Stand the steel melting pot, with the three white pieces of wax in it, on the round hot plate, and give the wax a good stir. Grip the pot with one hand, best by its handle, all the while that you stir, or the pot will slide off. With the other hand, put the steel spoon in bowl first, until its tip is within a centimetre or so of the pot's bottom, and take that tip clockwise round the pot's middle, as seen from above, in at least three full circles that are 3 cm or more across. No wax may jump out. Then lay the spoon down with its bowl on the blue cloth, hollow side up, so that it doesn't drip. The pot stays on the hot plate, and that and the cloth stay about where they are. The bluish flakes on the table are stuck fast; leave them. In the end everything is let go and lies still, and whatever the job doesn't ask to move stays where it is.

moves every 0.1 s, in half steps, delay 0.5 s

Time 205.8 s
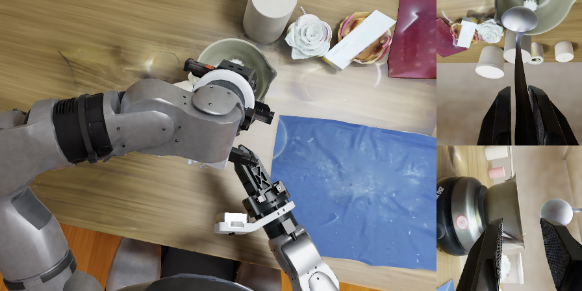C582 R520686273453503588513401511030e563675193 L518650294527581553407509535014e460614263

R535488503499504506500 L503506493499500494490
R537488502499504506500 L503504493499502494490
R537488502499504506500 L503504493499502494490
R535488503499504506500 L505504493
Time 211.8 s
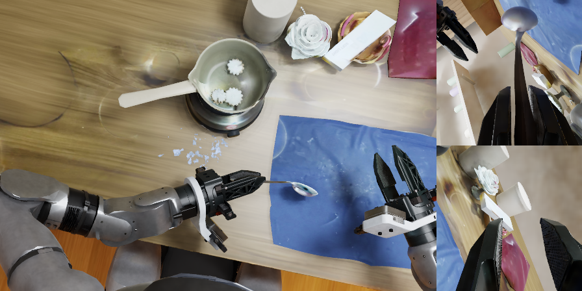C582 R573680272466511593543413526030e579655193 L530694263592525530464583543014e446665253

L502508481496504493490
L502508481497504495490
L502508481495504495490
L502506479495504495490
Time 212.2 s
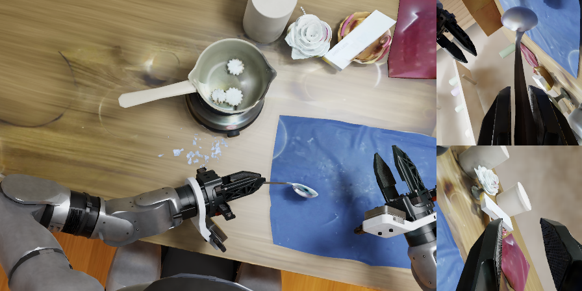C582 R573680272466511593543413526030e579655193 L530696263593523529466583544014e446667252

L502508479495504495490
L502508481495504497490
L502510479495504497490
L502508479495504497490
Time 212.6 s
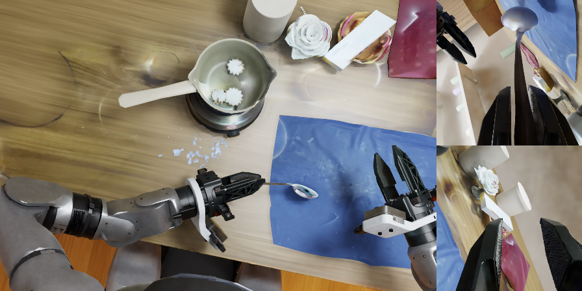C582 R573680272466511593543413526030e579655193 L530697263594520529468583545014e446668251

L502506479495504497490
L502502479493504497490
L501500477493504497490
L503500477493504497490
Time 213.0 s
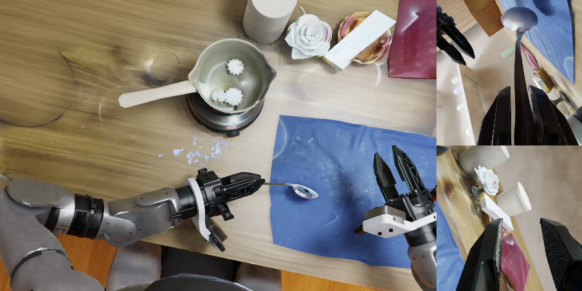C582 R573680272466511593543413526030e579655193 L530699263594519529469584545014e447669251

L503500477495504497490
L502498481
L501496487
L501496494
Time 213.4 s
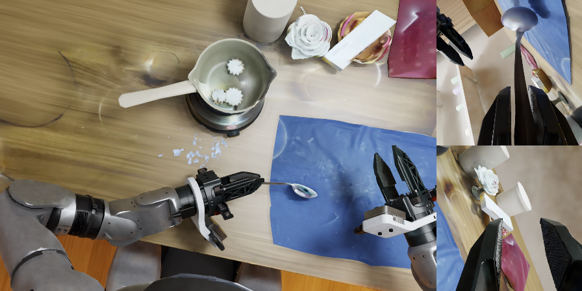C582 R573680272466511593543413526030e579655193 L530700263594519529469584545014e447669250

hold
hold
hold
hold
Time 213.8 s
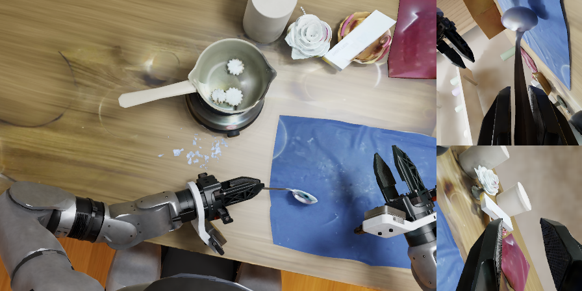C582 R573680272466511593543413526030e579655193 L530700261594519527470585543014e447670250

L500500500500500500532
L500500500500500500532
L500502500500500500524
L500502500500500500506
hold
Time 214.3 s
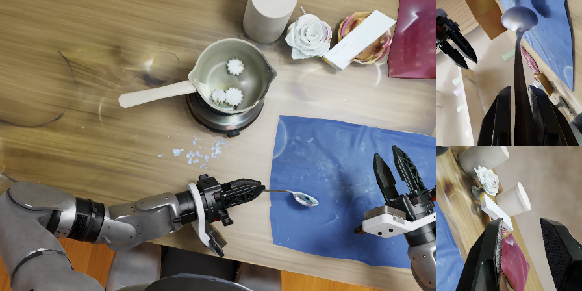C582 R573680272466511593543413526030e579655193 L531700261595519527471585544014e447670250

hold
hold
L499502504492498502537
L497502507486494503537
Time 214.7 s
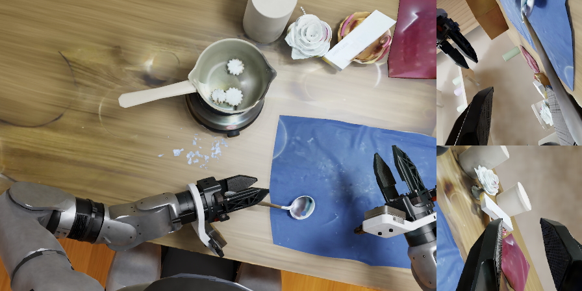C582 R573680272466511593543413526030e579655193 L531699260595518527471585544044e447670250

L496502511472490502523
L494500520465486501505
L494504520457484501500
L494504522455484501500
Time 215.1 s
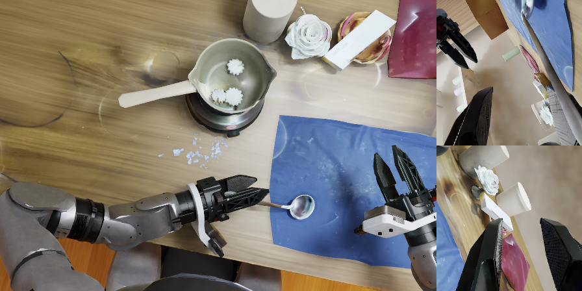C582 R573680272466511593543413526030e579655193 L531700261595519527471585544052e447670250

L494502522455484501500
L494502520455486501500
L494500520455486501500
L496500519455484499500
